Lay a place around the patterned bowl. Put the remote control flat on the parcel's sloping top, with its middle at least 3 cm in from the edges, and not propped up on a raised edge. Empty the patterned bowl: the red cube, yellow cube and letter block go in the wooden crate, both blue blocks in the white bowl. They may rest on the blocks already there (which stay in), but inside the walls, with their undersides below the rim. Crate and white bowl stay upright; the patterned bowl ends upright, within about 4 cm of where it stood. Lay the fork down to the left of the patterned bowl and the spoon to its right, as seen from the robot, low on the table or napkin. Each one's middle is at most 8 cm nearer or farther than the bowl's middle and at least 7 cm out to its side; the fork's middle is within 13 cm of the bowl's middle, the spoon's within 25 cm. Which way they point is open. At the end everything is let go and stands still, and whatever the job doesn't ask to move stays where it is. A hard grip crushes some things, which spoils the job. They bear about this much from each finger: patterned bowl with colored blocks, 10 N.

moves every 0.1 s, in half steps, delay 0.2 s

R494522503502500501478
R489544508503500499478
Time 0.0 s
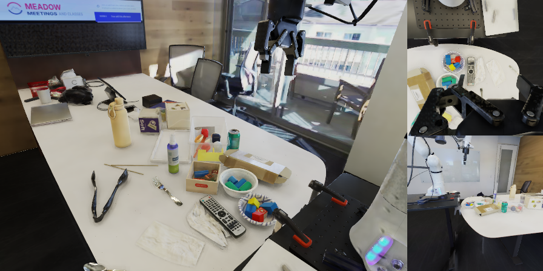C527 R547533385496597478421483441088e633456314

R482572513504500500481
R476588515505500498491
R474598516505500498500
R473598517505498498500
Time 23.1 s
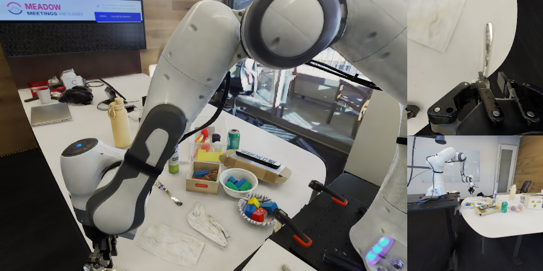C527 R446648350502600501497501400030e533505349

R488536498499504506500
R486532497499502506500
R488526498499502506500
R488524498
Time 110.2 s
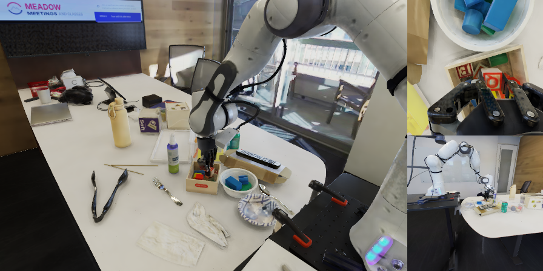C527 R514648449511599493455499411029e561498394

R517514532501492498490
R516514531503492499490
R514508530503492499490
R515504528503492499490
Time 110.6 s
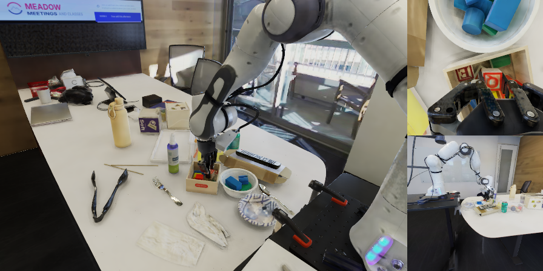C527 R514651449511599493455499411029e560500395

R515500528503492499490
R515500528501492498490
R515500528501492498490
R515498528501492498490
R515500524
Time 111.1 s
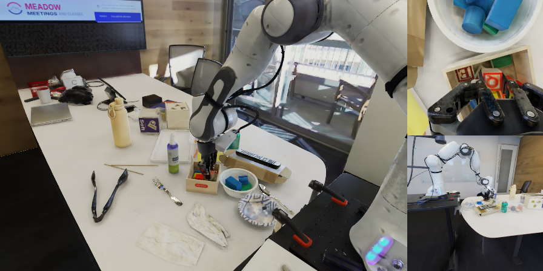C527 R514652449511599493456499410029e560501395

R510498514
R506498505499498497514
R501498498499500497512
R498498495499500497512
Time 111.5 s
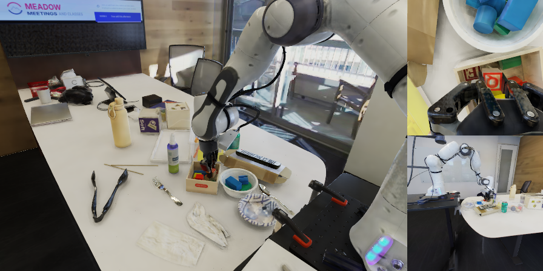C527 R516652453511599494458500409029e561501396

R498498495499500497505
R502498496
hold
hold
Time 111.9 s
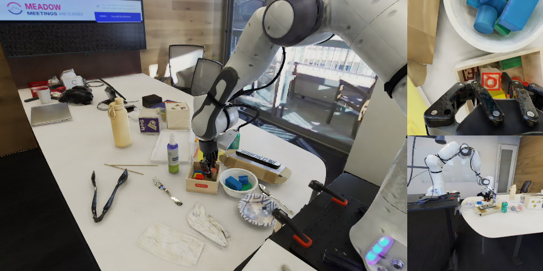C527 R516652453512599494459499409042e561502397

hold
hold
hold
R504498502
hold
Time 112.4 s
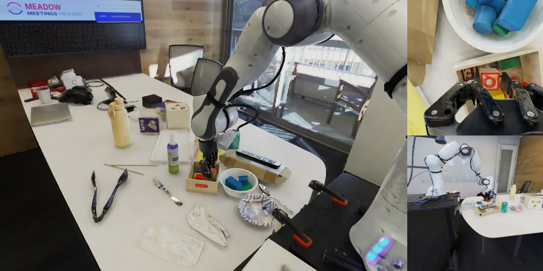C527 R515652452512599494459499409041e561502396

hold
hold
hold
hold
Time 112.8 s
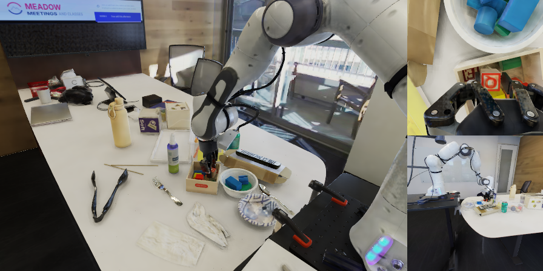C527 R516652453513599494459500409041e561502396

R498476499
R496454500
R484432496501504503505
R472416490501506503505
R454422476500512504500
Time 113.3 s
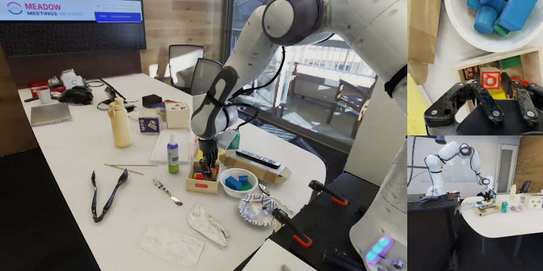C527 R515650453513599494458500409042e561501396

R439436461501518507500
R428458449501520507500
R423476444498522508500
R420492445498522508500
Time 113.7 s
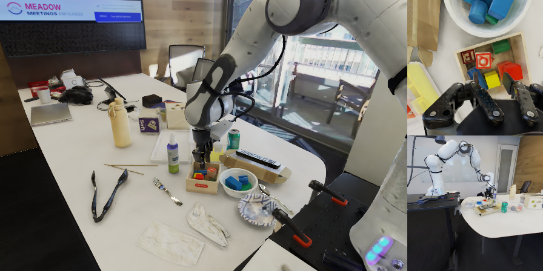C527 R508640453511599497454502411046e560496392

R418498450500524509500
R414504457500524509500
R411512463501524512500
R409522466501524512500
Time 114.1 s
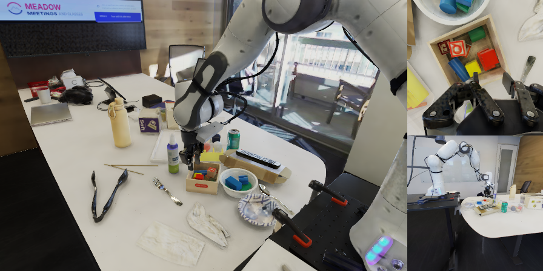C527 R496638445509600497445502417046e556495388

R411530472502522510500
R432530483502518510500
R437530487502516510500
R444528491502514510500
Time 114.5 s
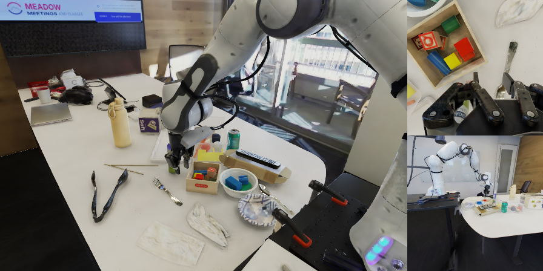C527 R485639439506600498436502423046e552497385

R446526495503514508500
R452524497503512508500
R456522497503510508500
R461520498503510508500
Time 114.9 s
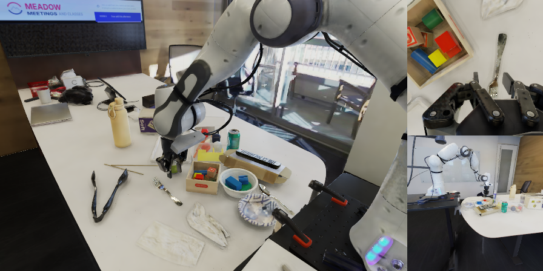C527 R478641436504600498432502427046e549501383

R466520500501510507500
R468518501501508507500
R470518500501508507500
R470518500501508507500
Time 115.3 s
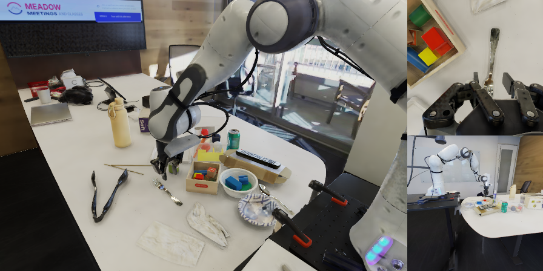C527 R474642434504600499429502429046e547503382

R473516500501506507500
R478514502501506507500
R482514504501504507500
R486512506499504506500
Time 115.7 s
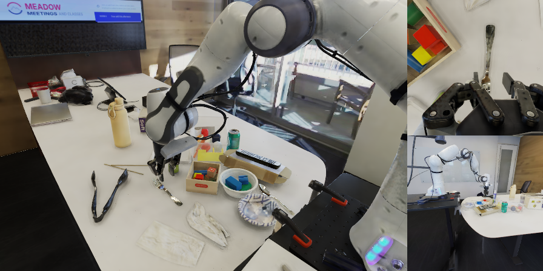C527 R471643434503600500428502431046e546505381

R488512505499504506500
R490512506499502506500
R491512504499502506500
R491510504
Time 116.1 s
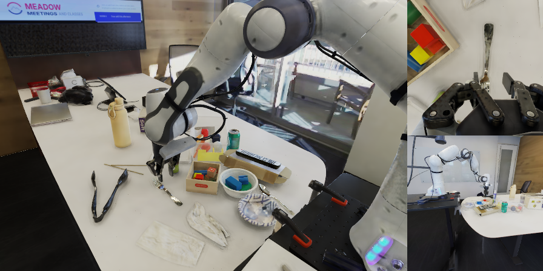C527 R470643434503600500427502432046e545505381

R494508503
R496504503
hold
hold
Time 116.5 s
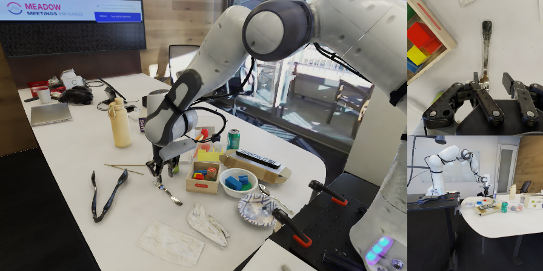C527 R469645434501600500426500433046e545506381

hold
hold
hold
hold
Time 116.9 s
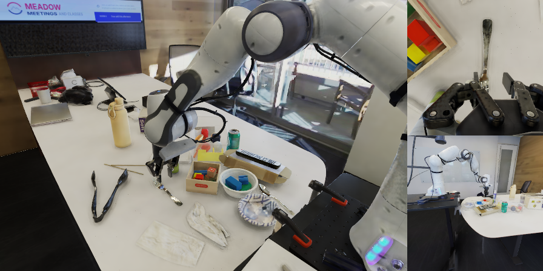C527 R469645434500600500427500432046e545507381

R503514499500500500484
R503530499500500500484
R503546499500502500487
R502558501
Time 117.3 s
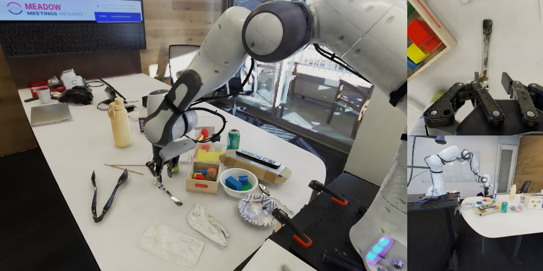C527 R469645434500600500427500432038e545507381

R499546502
R495544504
R495536506
R493532505
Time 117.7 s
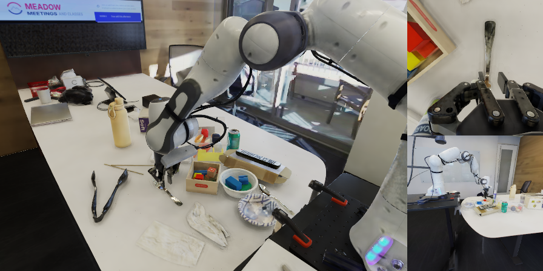C527 R470652434500600500427500432030e544511382

R494526503
R494524503
R495522504
R495522504
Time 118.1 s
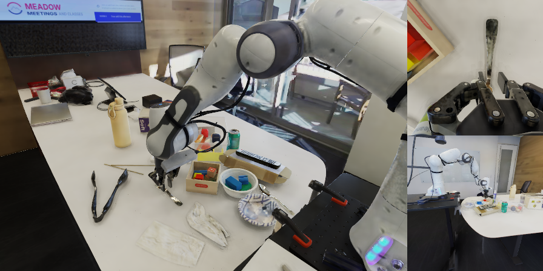C527 R470656434500600500427500432030e543515382

R496522503
R496524503
R496518503
R496512503
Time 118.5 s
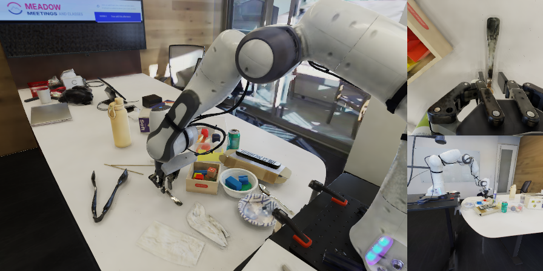C527 R470659434500600500427500432030e543518383

R496506503
R496502503
R496502503
R497502501
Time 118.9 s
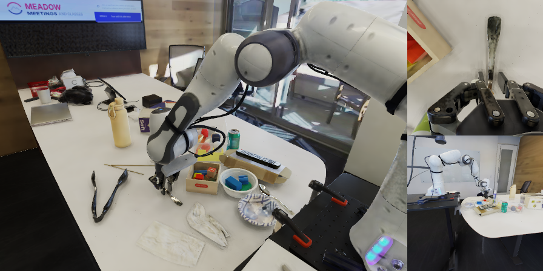C527 R470661434500600500427500432030e543519383

hold
hold
R498502499500500500470
R498502499500500500470
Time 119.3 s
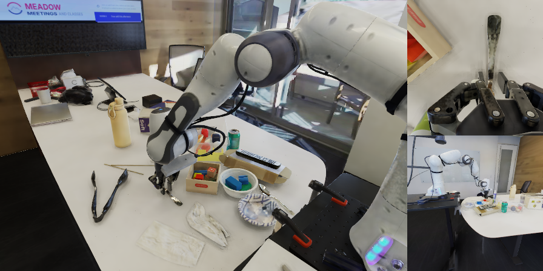C527 R470661434500600500427500432030e543519383

R498500499500500500473
R500500500500500500483
R500500500500500500491
R500500500500500500491
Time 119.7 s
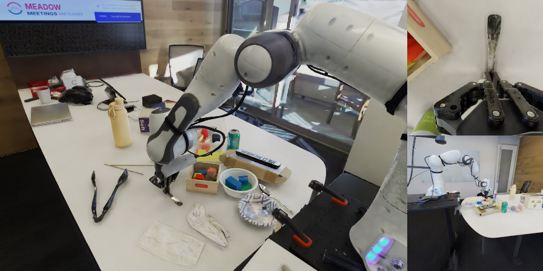C527 R469661434500600500427500432009e543519383

R500500500500500500491
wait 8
R504478497
R507458495
R527446478501500498491
R549436462503500495491
R573438446504502493491
R591440434504502493491
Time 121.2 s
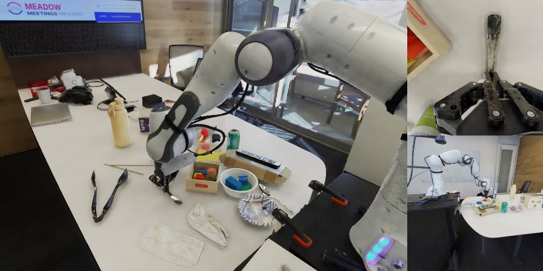C527 R469659434499600500426500432009e543517383

R600446430505502491491
R609448430505500491491
R611452434507500490491
R611452434507500490491
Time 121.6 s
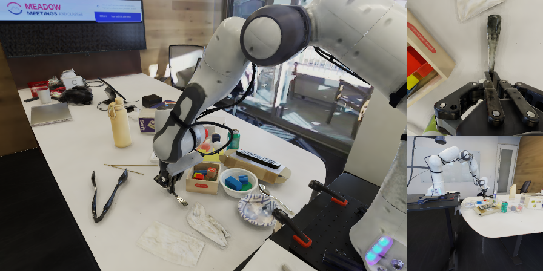C527 R477655427500600500426500433009e544507380

R610456436507502490491
R608458435506502492491
R609460437508502493491
R608464439508502493491
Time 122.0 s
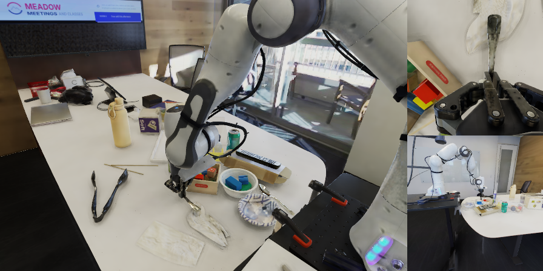C527 R489653419503600502426503433009e546498376

R607468441508502493491
R606470440506502492491
R605474442506500492491
R603476445507500495491
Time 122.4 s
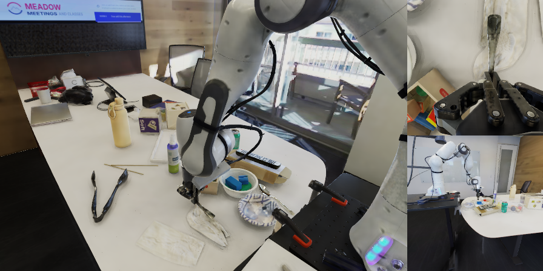C527 R501652410505600504426507433009e546492372

R602480447507502495491
R600482446507502495491
R599486448505502494491
R594488450505502496491
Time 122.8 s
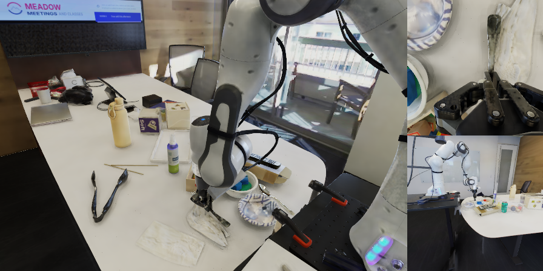C527 R513653403508600506426510434009e546489368

R571482463
R563486470506502497491
R557488478506502497491
R552492478506502497491
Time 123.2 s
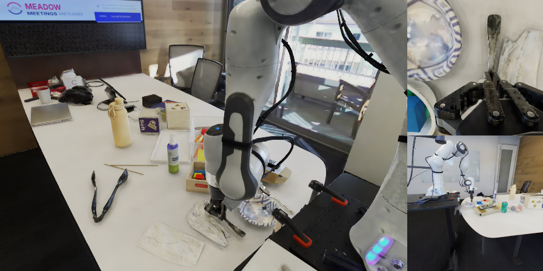C527 R524656396510599507426512434009e545488365

R546494481506502497491
R537502490506502497491
R529508497
R521510502
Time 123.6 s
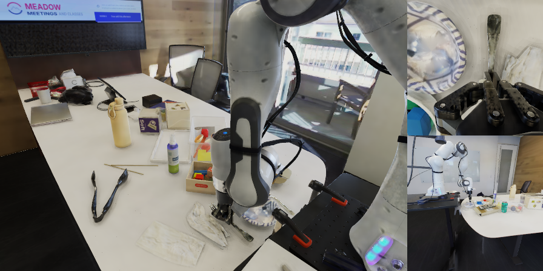C527 R530656392511599508426514434009e544489363

R520512506
R517512507
R512514506
R510512507
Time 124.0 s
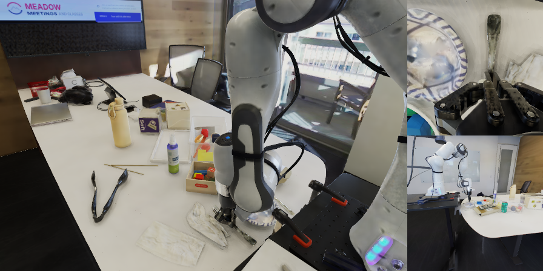C527 R532659391511599509426514434009e543491362

R507506508
R505502507
R505498507
R505498507
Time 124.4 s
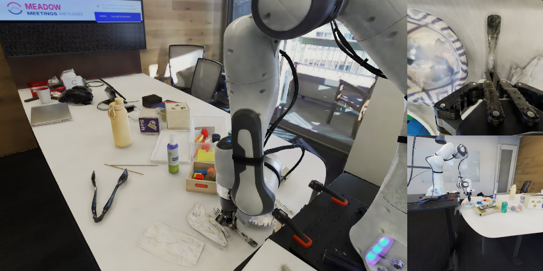C527 R533661391512599509426515434009e542493363

R506498505
R508498506
R506498505
R506498505
R505498503500500500516
R504498502500500500516
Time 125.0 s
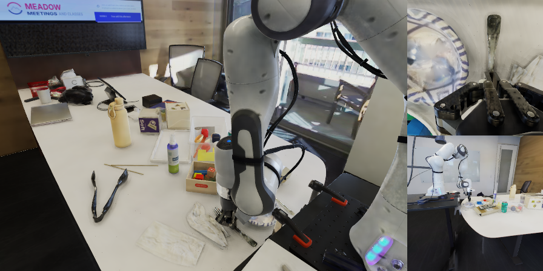C527 R533661392512599510426515435009e541493363

R504498500500500500516
R503496499500500500506
R501496498
R501496498
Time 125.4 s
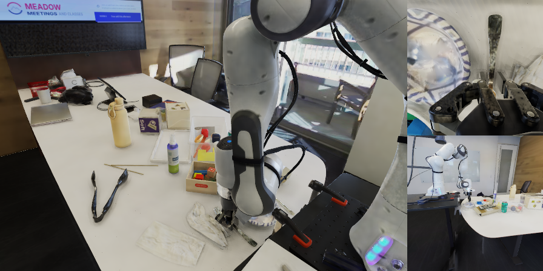C527 R533661392512599510426516435025e541493362

R501496498
R501496498
R501496498
R501496498
R501496498
R499496497
R498496499
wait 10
R499478497
R496454495
R495420497498500499535
R496390500498500499535
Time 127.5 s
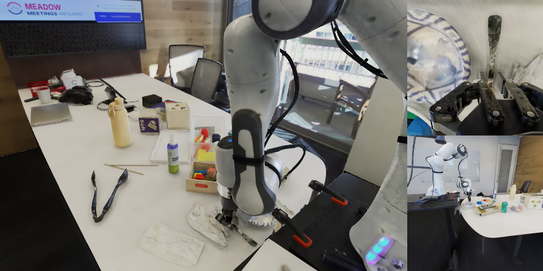C527 R533660392511599511426515435025e542491362

R497362505499500497532
R501344507498500499523
R503356504498500499513
R504374500
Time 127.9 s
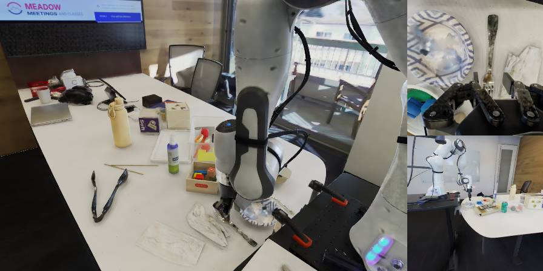C527 R531646394511599511426516435051e549480358

R507418495
R507456495
R507482499
R506496505
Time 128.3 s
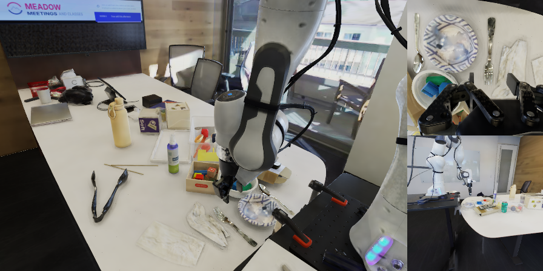C527 R531629394511599510425515435059e561466352

R504500509
R502500510
R500500509
R496500507
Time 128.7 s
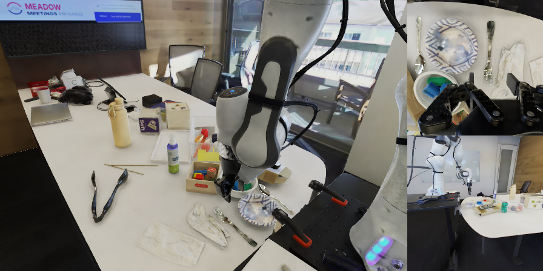C527 R532628393511599510425514435059e563465351

R495500504
R494500503
R495500502
R495502502
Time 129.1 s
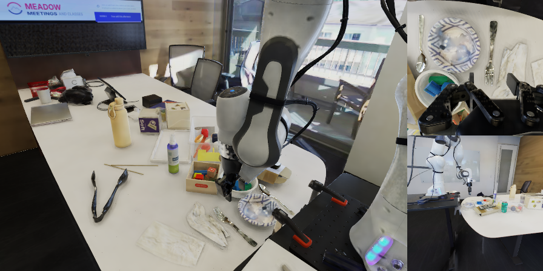C527 R532628394512599510427515434059e563465351

hold
hold
hold
hold
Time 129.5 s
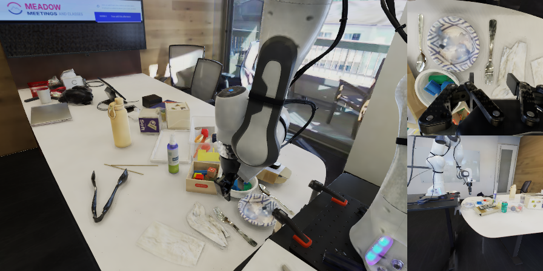C527 R531627394511599510426515435059e563465351

hold
hold
hold
hold
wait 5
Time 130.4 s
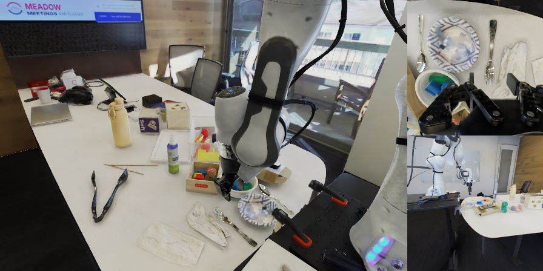C527 R532628394512599510426516435059e563465351

hold
hold
hold
hold
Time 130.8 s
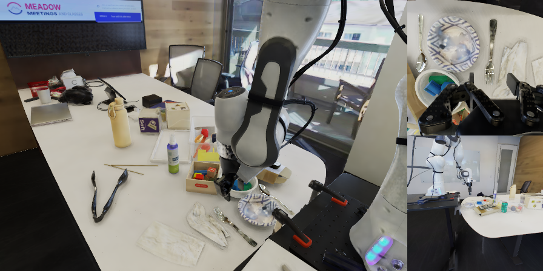C527 R532628394512599510426516435059e563465351

hold
hold
hold
hold
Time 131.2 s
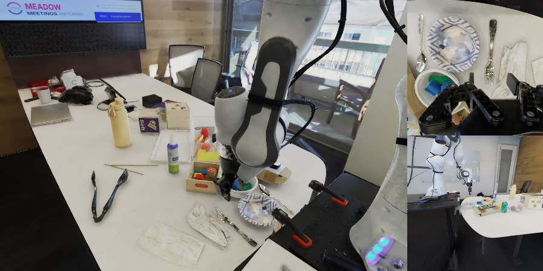C527 R532628394512599510426516435059e563465351

done
